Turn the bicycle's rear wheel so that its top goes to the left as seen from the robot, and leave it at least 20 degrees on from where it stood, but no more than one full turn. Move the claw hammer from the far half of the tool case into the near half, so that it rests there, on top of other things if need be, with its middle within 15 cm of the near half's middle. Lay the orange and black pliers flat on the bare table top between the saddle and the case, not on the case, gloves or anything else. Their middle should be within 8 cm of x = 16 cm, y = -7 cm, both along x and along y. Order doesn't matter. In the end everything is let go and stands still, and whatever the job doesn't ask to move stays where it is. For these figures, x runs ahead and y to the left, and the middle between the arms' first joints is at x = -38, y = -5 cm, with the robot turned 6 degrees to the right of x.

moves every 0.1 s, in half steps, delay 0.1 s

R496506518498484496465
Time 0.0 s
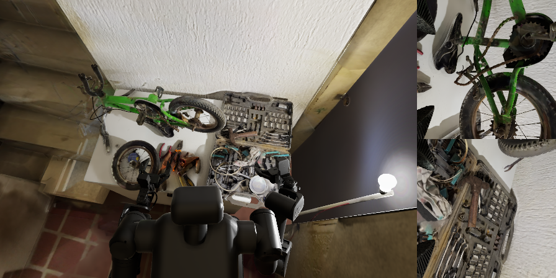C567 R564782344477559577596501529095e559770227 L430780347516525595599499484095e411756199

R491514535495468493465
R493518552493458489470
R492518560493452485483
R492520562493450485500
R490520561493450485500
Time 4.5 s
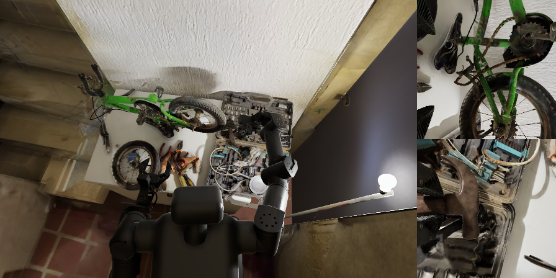C567 R539819389455589497492499600024e564737309 L430780347516525595599499484095e411756199

hold
hold
hold
hold
R499470494498504496490
R495440487499506494490
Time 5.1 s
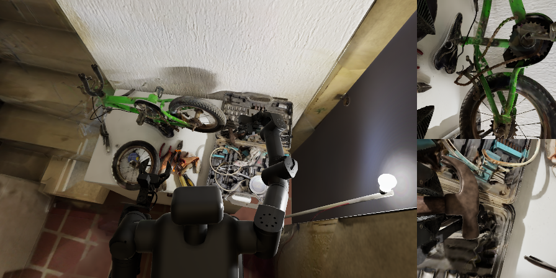C567 R540818388457590496495502600024e567739306 L430780347516525595599499484095e411756199

R479426472505504494490
R470432451505506492490
R461462424505502494490
R456486414502500498490
R455500405500500498490
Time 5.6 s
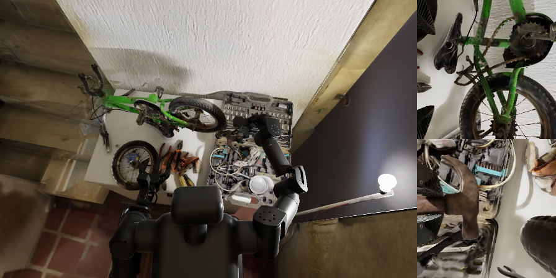C567 R532806374462592499500501600024e579746292 L430780347516525595599499484095e411756199

R455498405502502498490e539512445
R456504416e535508451
R465512422
R473530447501500506490
R479544466501500510490
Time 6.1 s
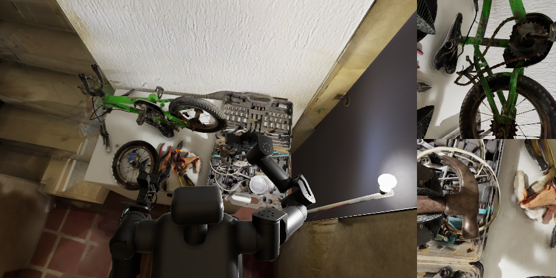C567 R522809354461592500502500600024e585751280 L430780347516525595599499484095e411756199

R492542481499500508490
R495534489499498506490
R496524502
R494520503
R491508505
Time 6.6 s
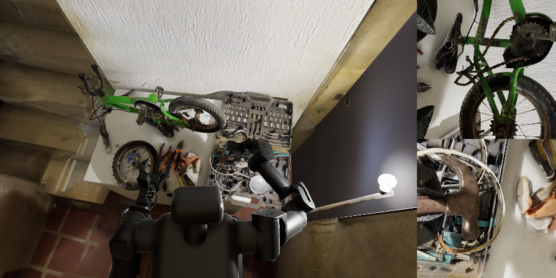C567 R522818351457591500501501600024e586754275 L430780347516525595599499484095e411756199

R494502503
R496500502
R496500502
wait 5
R500500500502500500515
R500500500502500500515
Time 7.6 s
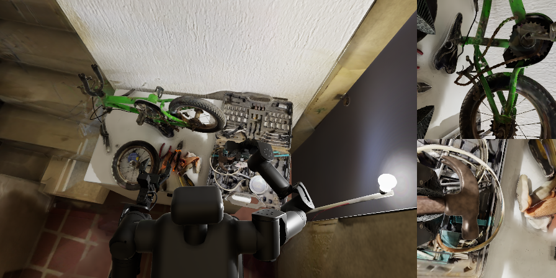C567 R521818351457590501501500600024e585754275 L430780347516525595599499484095e411756199

R502500498500500500513
R502498500500500500506
hold
hold
hold
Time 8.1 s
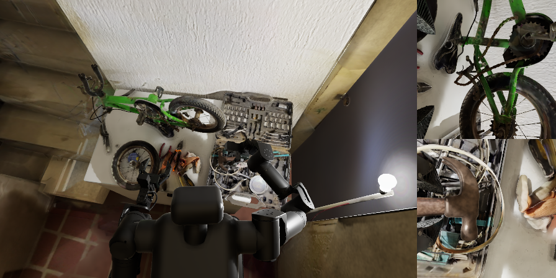C567 R521818351457590501501500600037e586754274 L430780347516525595599499484095e411756199

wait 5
R506472505499502506500
R511444509501504510500
R520418528504508520540
R519404538505512533540
R521408554506516539532
R519418560506516541514
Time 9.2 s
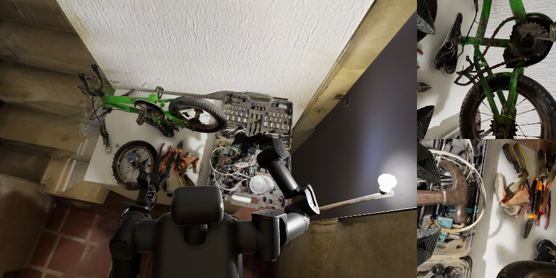C567 R524797358437577507508498600074e588752273 L430780347516525595599499484095e411756199

R512422561506516543500
R510420561506516545500
R502420562506516545500
R496420568506516545500
R474432564507512535500
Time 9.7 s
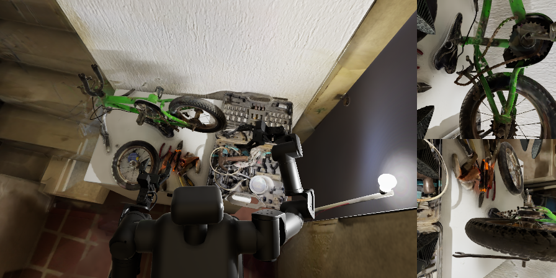C567 R525777374414546520522499598078e583755276 L430780347516525595599499484095e411756199

R458448558504510524500
R439462547503504516500
R434474540501502510500
R431486534
R435490530
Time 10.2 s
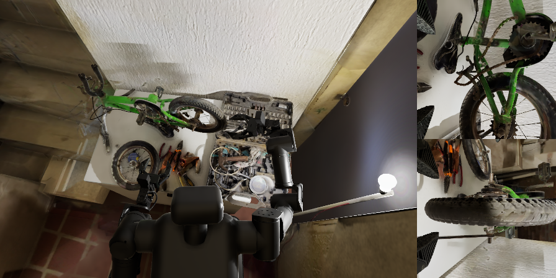C567 R512769385410534525527501596078e575757283 L430780347516525595599499484095e411756199

R460492516502500500460
R484494504502500500460e483504506
R498500502500500500464e490504503
R496500500498500502481
R496502498498498502492
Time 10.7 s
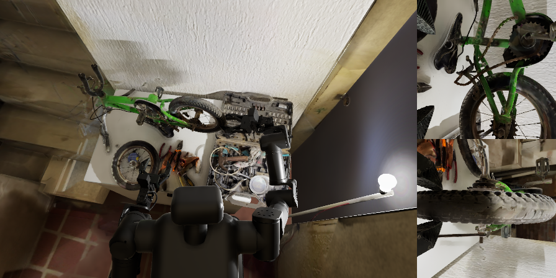C567 R508768388410534526527499596043e571757286 L430780347516525595599499484095e411756199

R496500498498498500492
R496500498500500500492
R496500498
hold
hold
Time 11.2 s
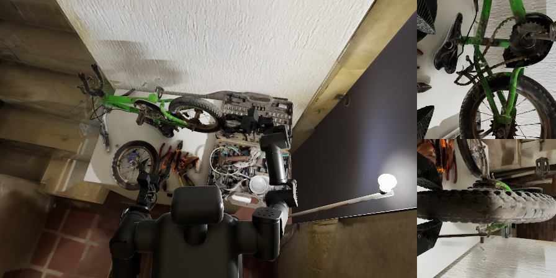C567 R508768387410534526527500596043e571757287 L430780347516525595599499484095e411756199

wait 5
R498490500497498492490
R498480500496498484490
R498466500496498476490
R498462500495498471490
R494456501493498467490
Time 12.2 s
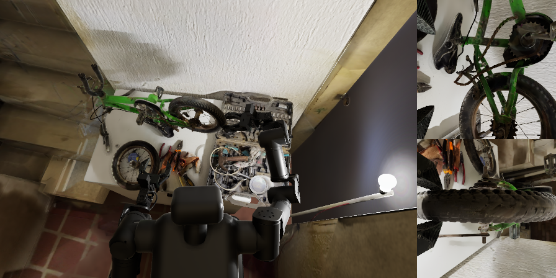C567 R508764387416550523527501596043e573750292 L430780347516525595599499484095e411756199

R492452501493498463490
R488448503493498463490
R486448505493498463490
R483452506495498465490
R481456506495498467490
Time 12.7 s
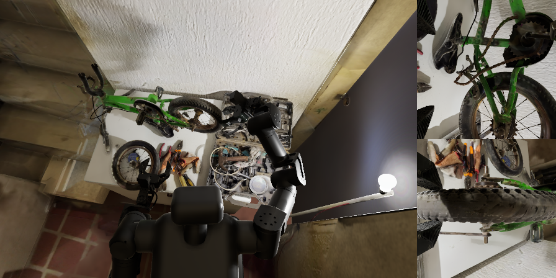C567 R506755387437576517528502596043e573734306 L430780347516525595599499484095e411756199

R481462506496498474490
R481468506498498478490
R487480505499498488490
R490488503e499476508
R494496501e504488502
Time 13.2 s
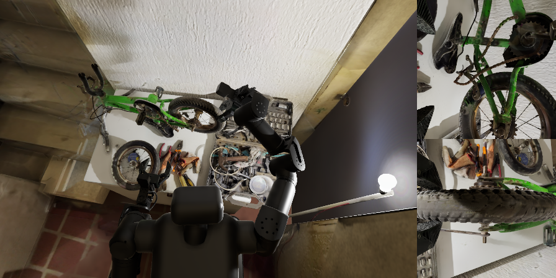C567 R504749388449585514527501596043e569721314 L430780347516525595599499484095e411756199

hold
R498498502502500500528
R498500502500500500528
R500500502500500500523
R504498502500500500510
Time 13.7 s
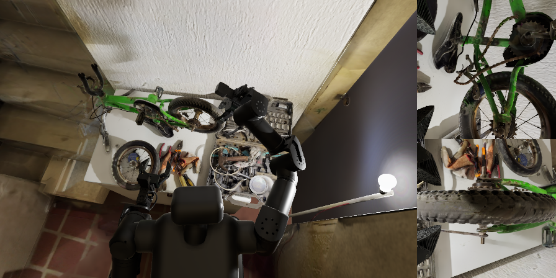C567 R503749388449585514527501596067e570720314 L430780347516525595599499484095e411756199

R504498502
R504498502
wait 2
R523490494502500504500
R545482488503500508500
R572478483505500513500
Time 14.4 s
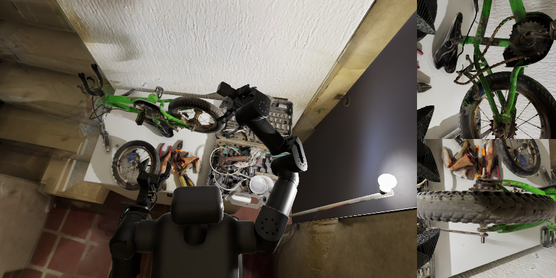C567 R507747387446583515526500597070e574720312 L430780347516525595599499484095e411756199

R583478476505500514500
R578482479503502514500
R566486482503502512500e556498457
R535496489e537492473
R520500500
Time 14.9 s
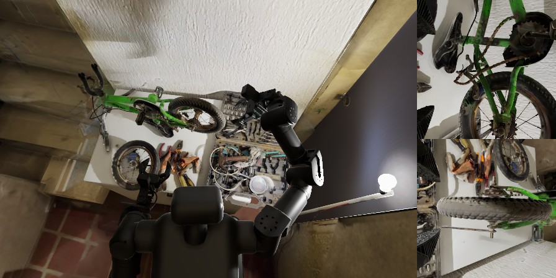C567 R523741383438576518527499596070e586723303 L430780347516525595599499484095e411757199

hold
R498504498
hold
L511524511490504501462
L522548522482506502462
L535562539476510504467e448546584
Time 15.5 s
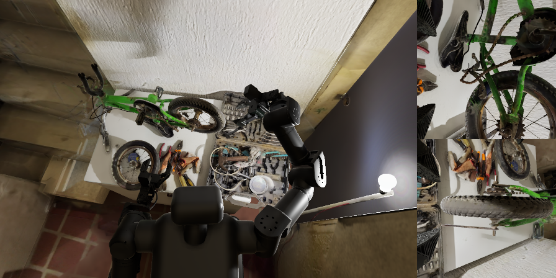C567 R523741383438576518526499596070e588722302 L432786348517533593598498482077e409760206

L542580546467514505481e445554611
L543580552467516509495
L543578554469514505500
L538562550476512504500
L530550541480508504500
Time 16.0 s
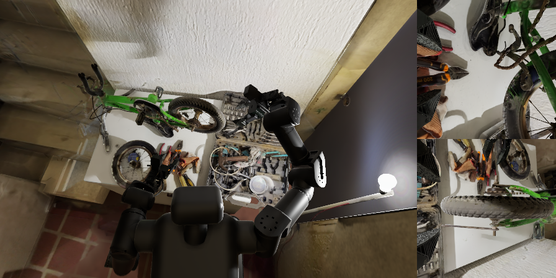C567 R523742383438576518526499596070e588722302 L442809358525561576596495472058e404771229

L518524526490504501500
L509502513e490500523
Le487498507
hold
hold
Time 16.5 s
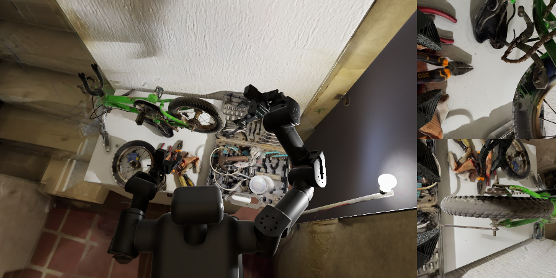C567 R523742383438576518526499596070e588722302 L444812361526564572595494470058e403773239

hold
hold
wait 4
L504520516
L509540533
L509546529500498502500
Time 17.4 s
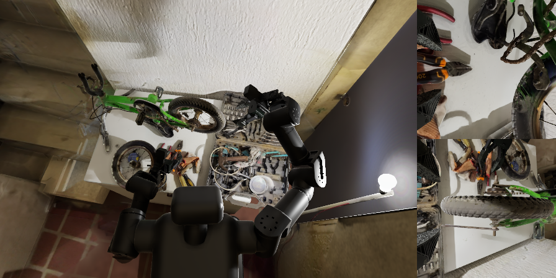C567 R523742383438576518526499596070e588722302 L445816364526564573595495471058e404773240

L508538521
L507532513
L503526510e489498513
L503526506e487496511
L499526506
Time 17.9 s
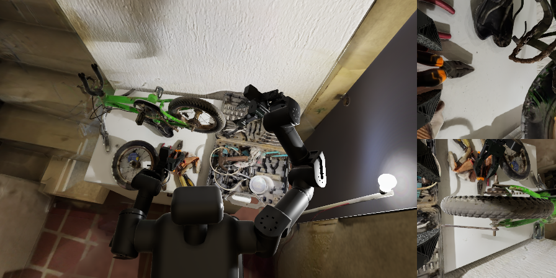C567 R523742383438576518526499596070e588722302 L446823368525564573596495471058e404774244

L500516502498500500460
L500508498498500500460
L500506496498500500460
L500506496498500502460
L500506496498500502460
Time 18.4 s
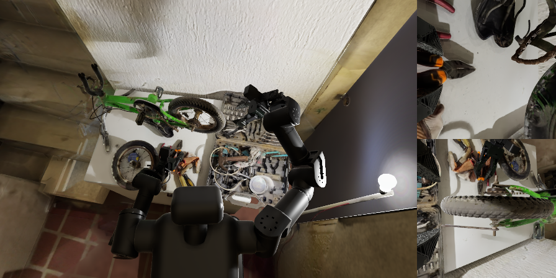C567 R523742383438576518526499596070e588722302 L446824369525564573596495471043e403774245

L501508494498500500460
L501506494
L499506494
L498506496
L500506496
L500506496
L500506496
L500506496
L500506496
L497472506496494502490
L496438518492488503490
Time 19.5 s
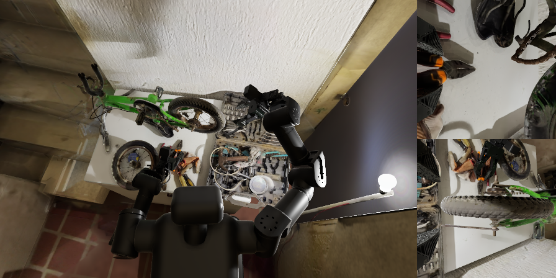C567 R523742383438576518526499596070e588722302 L446825368523566571596495473043e407775247

L511412537498478502490
L525392555506468499490
L552422551508464497490e604510544
L561446552510462497490e575502539
L569474541508464497490
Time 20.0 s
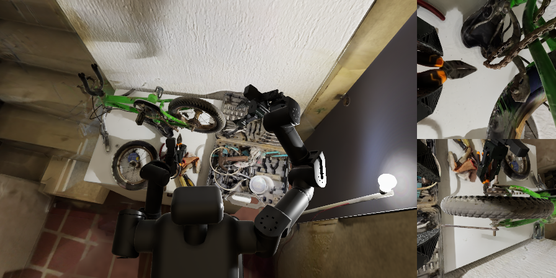C567 R523742383438576518526499596070e588722302 L452811376500568573600497502043e424777256

L569480539510464499490
L563488534510464503490
L559490534510466505490e509486571
L552498545510468505490e508476591
L543506558509470507490
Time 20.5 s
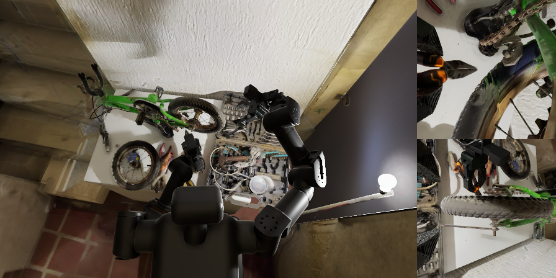C567 R523742383438576518526499596070e588722302 L467812382473564572593498536043e431774269

L529516555509476507490
L524520548508484503490
L511518533506492503490
L504506526506496503490
L504508516
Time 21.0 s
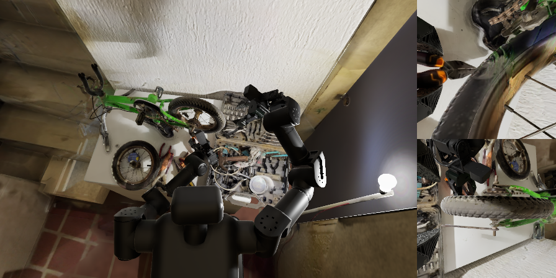C567 R523742383438576518526499596070e588722302 L471821390462561569587500549043e435768286

L503506516
L503508516506498501490
L503508516506498501490
L503500512504500500460
L499498506500500500460
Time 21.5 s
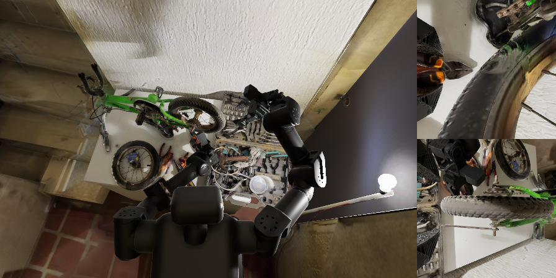C567 R523742383438576518526499596070e588722302 L472824392460559570587499549041e436765289

L500500504500500498460
hold
hold
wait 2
L498498502500498500526
L498500502500498500526
